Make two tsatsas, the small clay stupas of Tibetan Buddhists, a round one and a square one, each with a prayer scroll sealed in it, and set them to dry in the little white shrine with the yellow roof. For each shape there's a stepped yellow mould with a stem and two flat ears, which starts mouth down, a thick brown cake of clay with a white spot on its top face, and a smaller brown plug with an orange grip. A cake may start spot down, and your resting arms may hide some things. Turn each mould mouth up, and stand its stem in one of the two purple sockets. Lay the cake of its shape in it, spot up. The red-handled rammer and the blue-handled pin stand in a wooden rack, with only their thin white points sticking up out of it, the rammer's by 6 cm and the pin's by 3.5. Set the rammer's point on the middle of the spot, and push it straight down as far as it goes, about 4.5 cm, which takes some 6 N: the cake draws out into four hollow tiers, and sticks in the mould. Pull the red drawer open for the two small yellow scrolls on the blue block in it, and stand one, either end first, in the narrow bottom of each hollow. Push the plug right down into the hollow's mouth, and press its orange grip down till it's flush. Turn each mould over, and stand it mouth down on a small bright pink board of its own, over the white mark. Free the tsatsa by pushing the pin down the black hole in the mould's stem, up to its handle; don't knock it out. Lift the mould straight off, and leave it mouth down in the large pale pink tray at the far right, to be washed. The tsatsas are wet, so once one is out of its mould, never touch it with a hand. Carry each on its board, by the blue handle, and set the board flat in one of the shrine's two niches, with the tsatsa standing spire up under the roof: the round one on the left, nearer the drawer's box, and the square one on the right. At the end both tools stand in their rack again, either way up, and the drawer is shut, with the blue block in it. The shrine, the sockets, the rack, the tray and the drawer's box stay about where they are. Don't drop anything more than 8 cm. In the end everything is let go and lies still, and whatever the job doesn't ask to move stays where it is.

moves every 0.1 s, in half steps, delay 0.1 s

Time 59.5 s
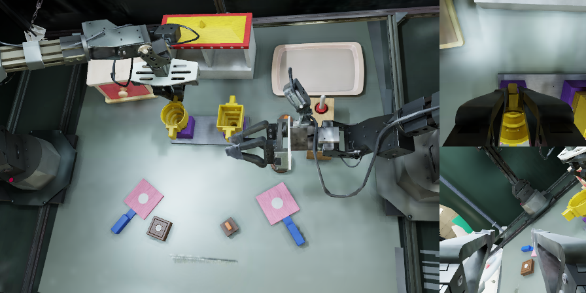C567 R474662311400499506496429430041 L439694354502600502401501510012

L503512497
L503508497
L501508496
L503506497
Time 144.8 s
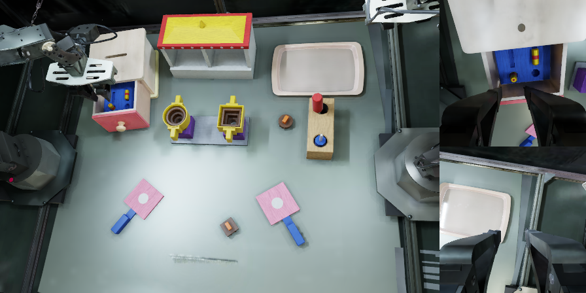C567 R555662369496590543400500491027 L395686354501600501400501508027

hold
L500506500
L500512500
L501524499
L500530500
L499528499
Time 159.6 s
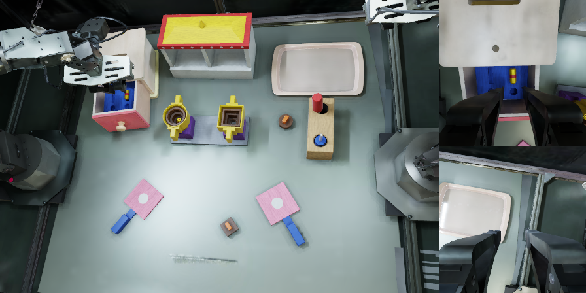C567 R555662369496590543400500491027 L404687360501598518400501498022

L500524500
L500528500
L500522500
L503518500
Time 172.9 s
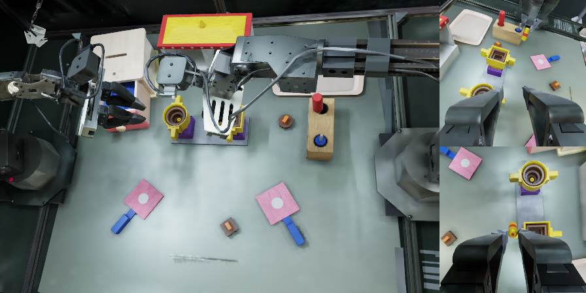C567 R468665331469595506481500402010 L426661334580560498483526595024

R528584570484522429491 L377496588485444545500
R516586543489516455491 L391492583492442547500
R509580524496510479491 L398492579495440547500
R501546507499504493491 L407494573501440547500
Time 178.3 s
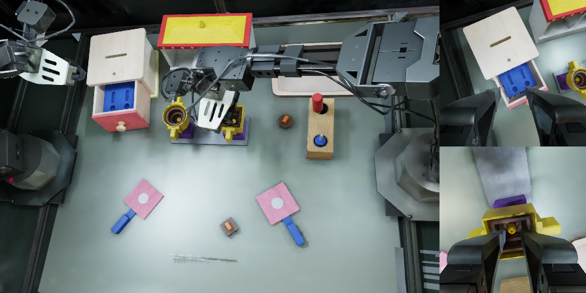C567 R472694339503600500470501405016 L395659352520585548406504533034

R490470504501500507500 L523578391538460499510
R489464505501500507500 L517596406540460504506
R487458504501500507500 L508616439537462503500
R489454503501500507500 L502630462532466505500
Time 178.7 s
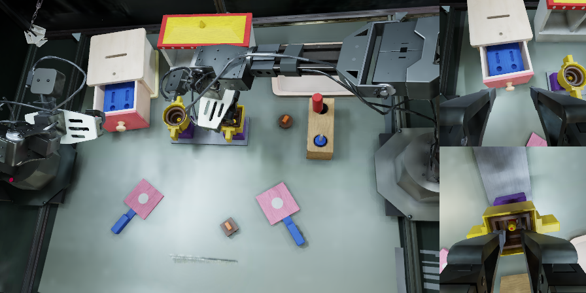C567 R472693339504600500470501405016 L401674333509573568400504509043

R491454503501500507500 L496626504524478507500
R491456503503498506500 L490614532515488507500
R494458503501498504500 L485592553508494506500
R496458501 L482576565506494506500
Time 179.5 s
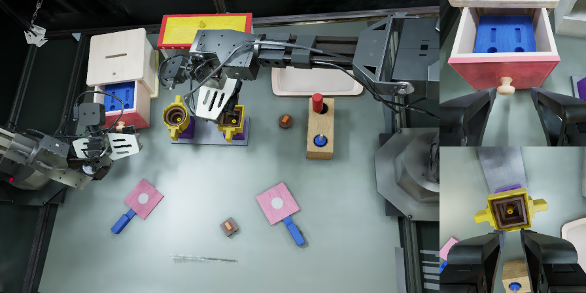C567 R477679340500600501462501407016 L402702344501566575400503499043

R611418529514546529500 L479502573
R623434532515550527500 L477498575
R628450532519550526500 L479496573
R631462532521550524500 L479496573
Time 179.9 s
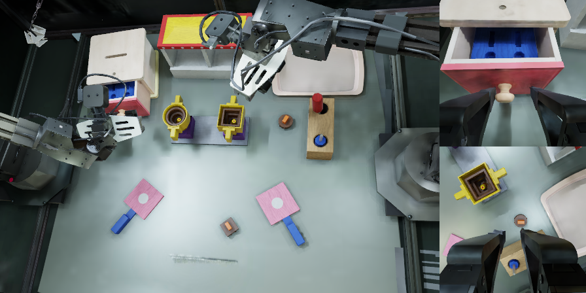C567 R498666345486598512436500423016 L402702356501566576400503499043

R632472531525552523500 L479498568
R634480532526556522500 L479496565
R606490526524548516500 L479496551
R580498523521538510500 L481498541
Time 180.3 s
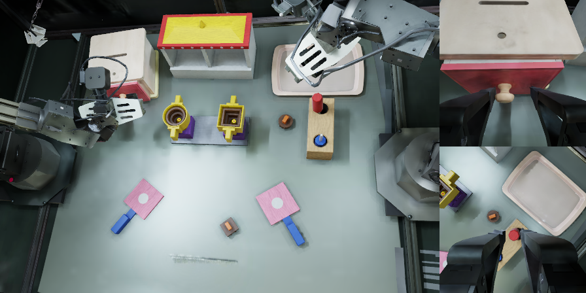C567 R521662349480593532414499449016 L402702366500565576400503498043

R541502513513520504500 L481498524
R517502509506508500500 L481498512
R504504507 L481498507
R500504506 L481498507
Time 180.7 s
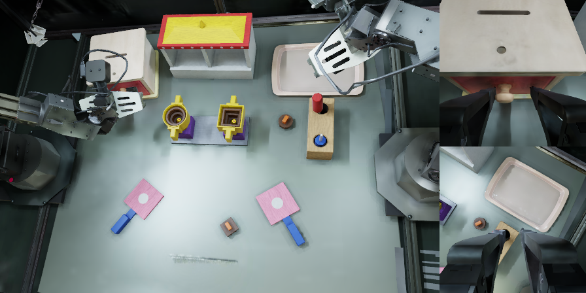C567 R526662350480590538410499457016 L402702368501565576400503498043

R500504506 L482500504
R500504506 L483498505
R499504504 L484498504
R497504503 L489498503
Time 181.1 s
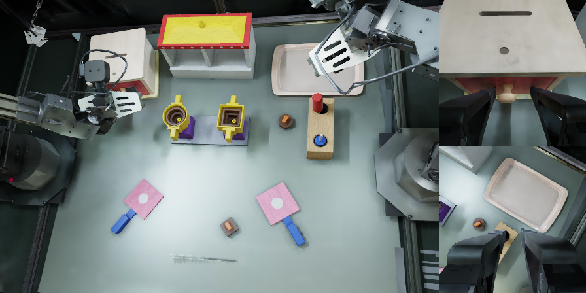C567 R526662351481590539410499457016 L401702368501565576400502499043

R497502503 L490500504
R499500501 L493500504
L494500503
L496500504
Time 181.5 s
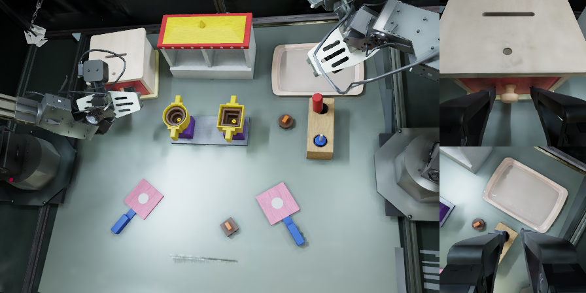C567 R526662351481590539410500457016 L400702369500565576400501499043

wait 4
R489496497497514500500 L500484477
R480496494494530500500 L501468455
R459504487492544497507 L504440443499504499500
R447514482489552497507 L514420442496510496500
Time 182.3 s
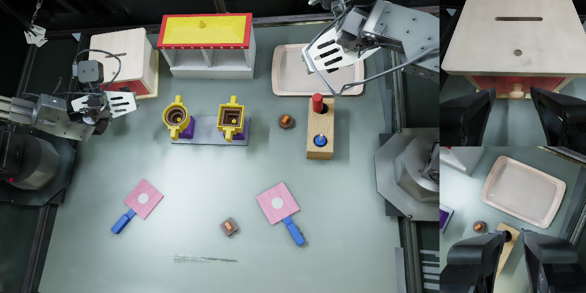C567 R524663350489592538403499475019 L397697365496564576400499497043

R441528479489558497508 L513390462489518494500
R440534481487562498500 L510370476482526495500
R440548481487560501506 L500364486470536495500
R440558481487562501500 L493366493463544497500
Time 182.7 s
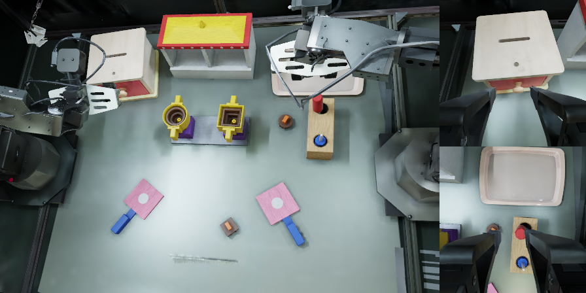C567 R514671347504595531401499516028 L395678361505572569401496512043

R442578478487562504500 L492386494459548498500
R442592478487560507500 L492408494459552501500
R455602482490550507500 L500436492466544499500
R466608485493538507500 L506456492472536500500
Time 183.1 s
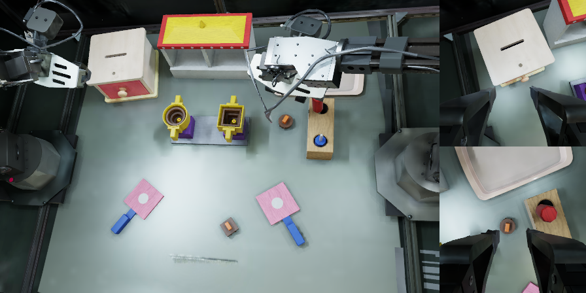C567 R504687345512597521415499553029 L389663362516587546409495540043

R483594488494520503500 L516472490483522497500
R499580490497506500500 L521480493493510493500
R504546490 L524484496499504493500
R506518492 L524484496500504492500
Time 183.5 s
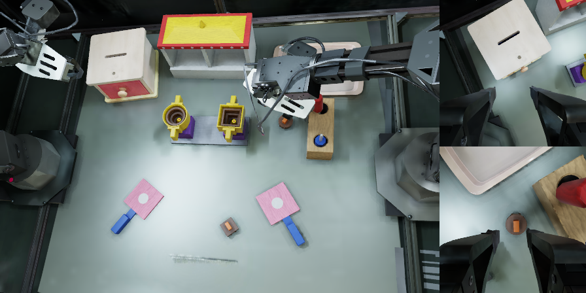C567 R501701344511598518421498561029 L388662361518591537412498547043

R506502494 L524484496502504493500
R507500493 L526484498502504493500
R507500493 L520488498500504494500
R507500493 L513492499
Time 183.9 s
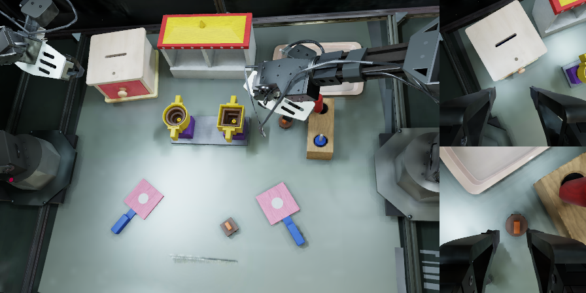C567 R502702344512598518421499561029 L391660361520590538412500548043

R504498496 L507498499
R501496499 L504498499
R500496500
R500496497
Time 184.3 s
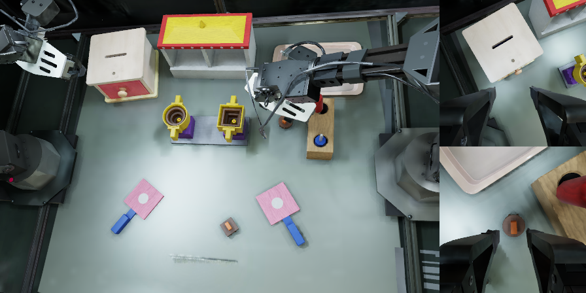C567 R502702343512598518420499560029 L391660361521590537413501549043

hold
hold
hold
hold
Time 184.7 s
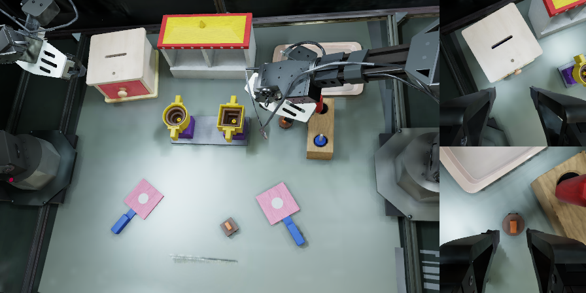C567 R502702343512598518420499560029 L391660361522590537413501549043

R500506500
R500514500
R497524500
R497532500
R500530500
R501526499
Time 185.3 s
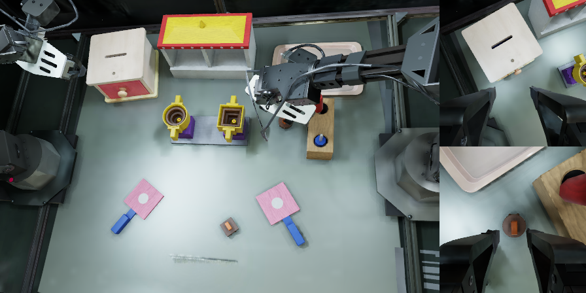C567 R502705343511598518420498560029 L391660361522590537413501549043

R501524499
R501526499
R501526499
R501526499
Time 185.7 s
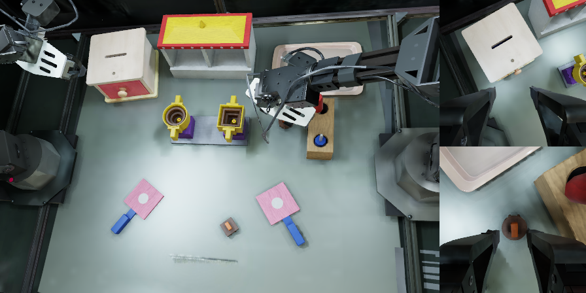C567 R502708343511598518420498560029 L391660361522590537413501549043

R501524499
R501518499
R501512499
R501510499
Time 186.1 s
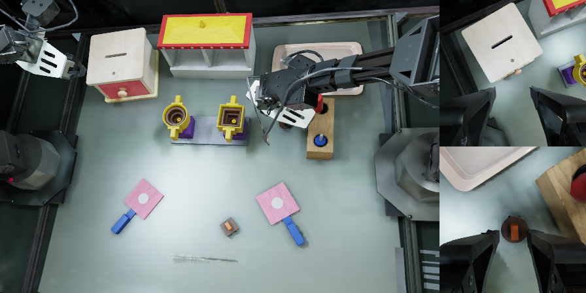C567 R502710343511598518420498560029 L391660361522590537413501549043

R501508499
R501508499
R501508499
R501506499
R501504499
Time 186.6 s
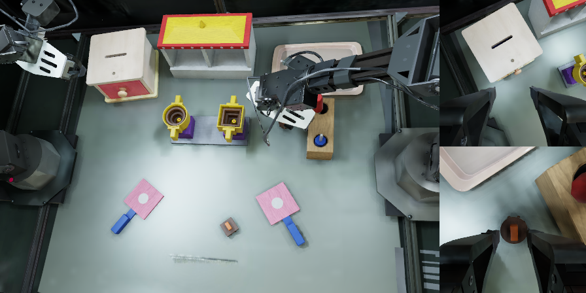C567 R502711343512598518420499560029 L391660361521590537413501549043

hold
hold
R500500500499500501471
R500500500499500501471
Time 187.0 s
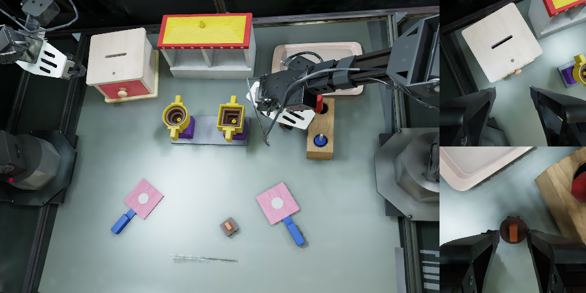C567 R502711343512598518420499560017 L391660361521590537413501549043

R500500500500500500484
R501500501500500500493
R500500500500500500493
R500500500500500500493
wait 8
R493490504500500503493 L481488515501494501500
R487478507503500506493 L463478528501486501500
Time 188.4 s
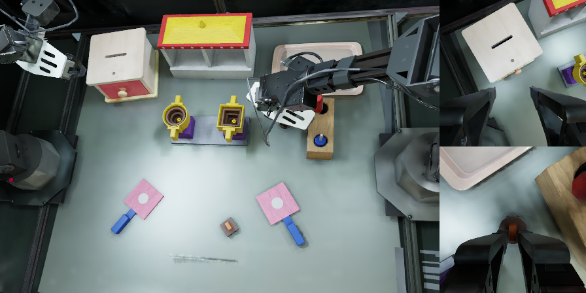C567 R502711343512598518420499560008 L391659361521590537413500549043

R489470505 L431480550500474500500
R487462507 L411488566501468499500
R493454504500500503493 L400502572501464499500
R496446501500500500493 L398516570500462500500
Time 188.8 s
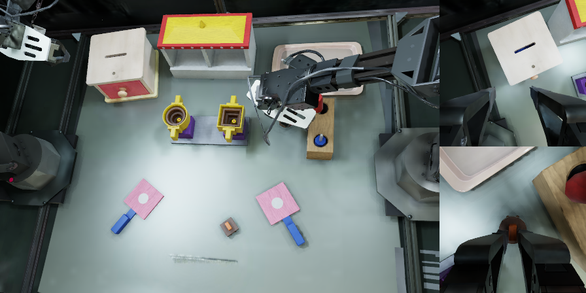C567 R503708343512598517420499560008 L378656371515590542406500534043

R480424502500488500493 L416524557497468500500
R463406505500476503493 L431526544497470500500
R426384504500454506493 L461522521497482500500
R398372501501438507493 L483518505497494500500
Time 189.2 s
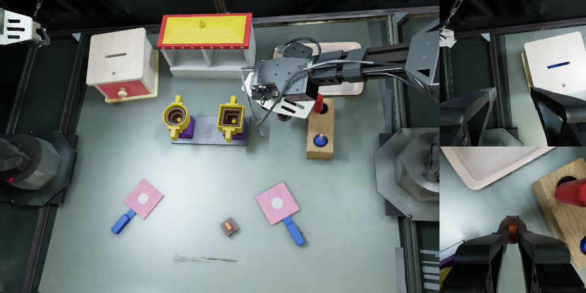C567 R499695343512598517413502549008 L366658381508589544401500516043

R378382501503428506493 L494514497
R370400501503424506493 L496514496
R367420501501424504493 L496514496
R367432501501424504493 L496514496
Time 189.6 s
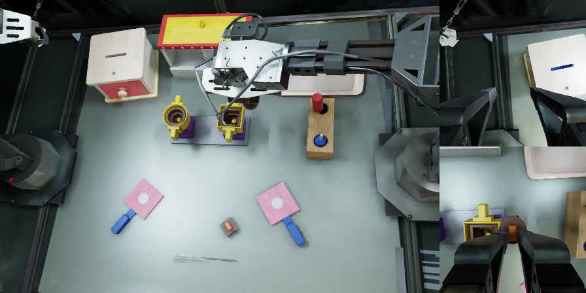C567 R478678343502598521400502503008 L366658380508590544401501517043

R367446501501424504493 L496510496
R370454501501424507493 L499506499
R371466499501424507493
R373474498501424507493
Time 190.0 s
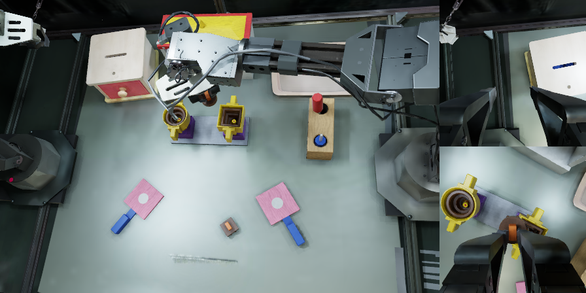C567 R457673344493598519410502455009 L365660380508590543401501517043

R385494497501424507493
R397512497500426508493
R431532495500452508493
R460542496500478508493
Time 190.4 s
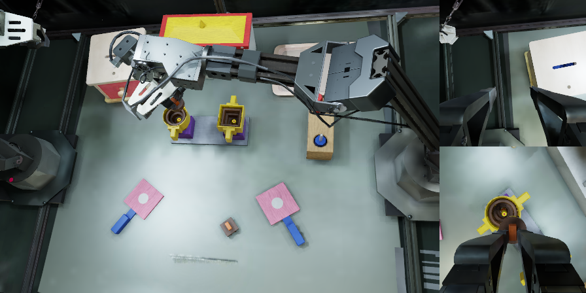C567 R441679343487598513437502422009 L365660380508590543401501517043

R479520498500492508493
R489502500501496507493
R492486500501498507493
R494484500
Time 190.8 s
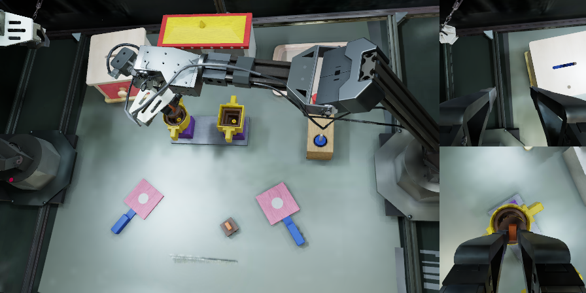C567 R439684343485598513440501420009 L365660380508590543401501517043

R493480501
R494480500
R494478500
R494482500
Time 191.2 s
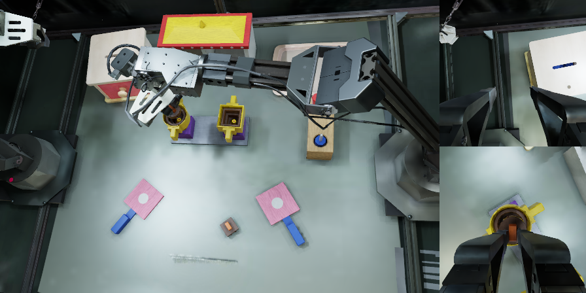C567 R439684343485598513440501420009 L365660380508590543401501517043

R496482501
R496482501
R496486501
R497494500
R497494500
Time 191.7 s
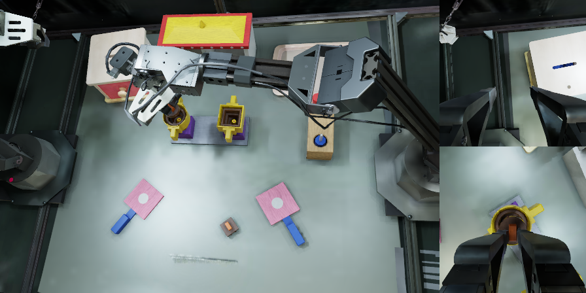C567 R439683343483598513440500420009 L365660380508590543401501517043

hold
R500496500
hold
hold
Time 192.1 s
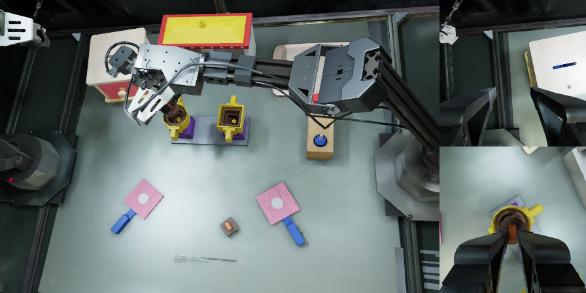C567 R439682343483598513440500420009 L365660380508590543401501517043

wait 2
R500500497497498494493
R501502496493496490493
R504518496494496491493
R507542499496500493493
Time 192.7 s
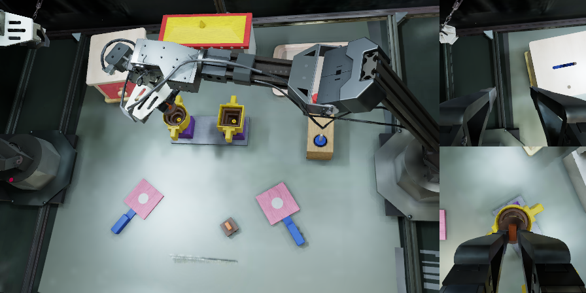C567 R438679342484598511442499419009 L365660380508590543401501517043

R507544502497500494493
R508546503497500491493
R508542503499500493493
R508544503499502493493
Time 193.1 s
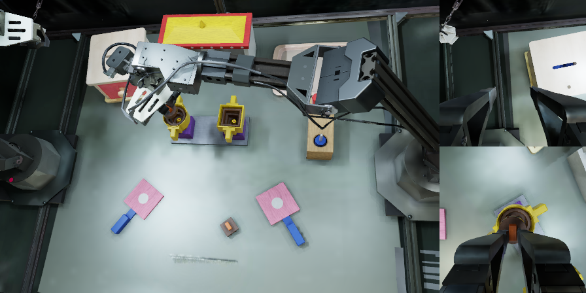C567 R438682342483598510442499419009 L365660380508590543401501517043

R508546503499502493493
R508544503499502493493
R510544504499502493493
R510544502499500493493
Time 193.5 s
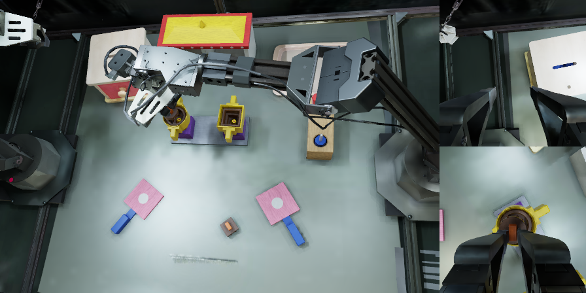C567 R438684342483598510442498418009 L365660380508590543401501517043

R510538504497502491493
R510532504499502493493
R510532502497502491493
R508530503499502493493
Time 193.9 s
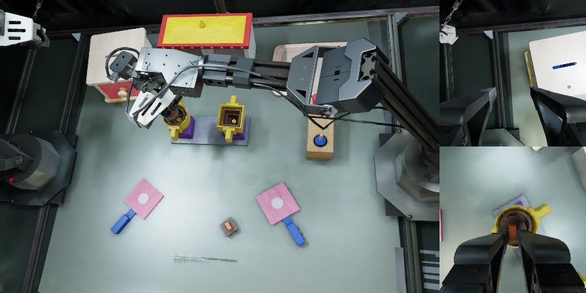C567 R438685342483598510442499418009 L365660380508590543401501517043

R508530503499502493493
R508530503499502493493
R507526502499500493493
R506516503
R504510501
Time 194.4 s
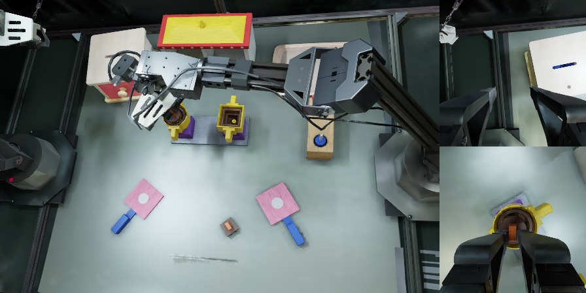C567 R439689342486599510442500418009 L365660380508590543401501517043

hold
R501506501
R501512501
R501516501
R499516499
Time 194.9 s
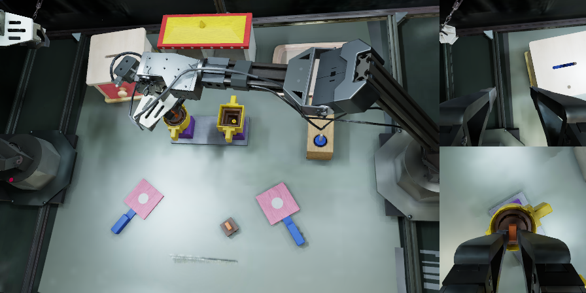C567 R439690342486599510442500419009 L365660380508590543401501517043

R499514499
R497514497
R497508497
R499504496
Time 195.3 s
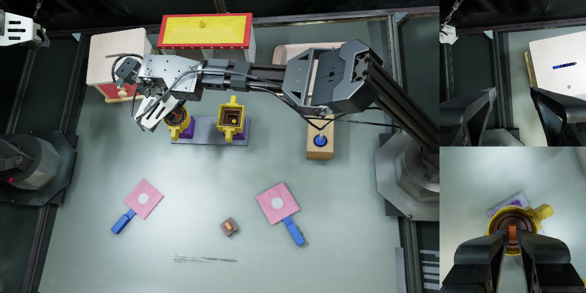C567 R439692343486599510442500419009 L365660380508590543401501517043

R497502497
hold
hold
hold
R497504497
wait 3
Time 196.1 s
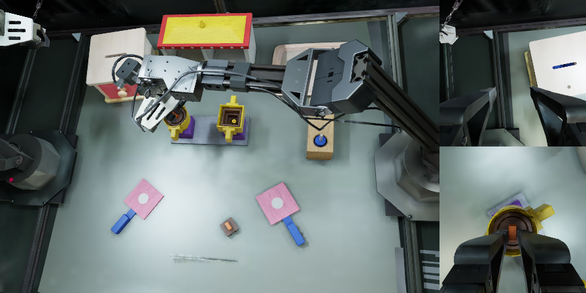C567 R439692343487599510442500419009 L365660380508590543401501517043

hold
hold
R499498499500500500514
R499500499500500500510
R499498499500500503507
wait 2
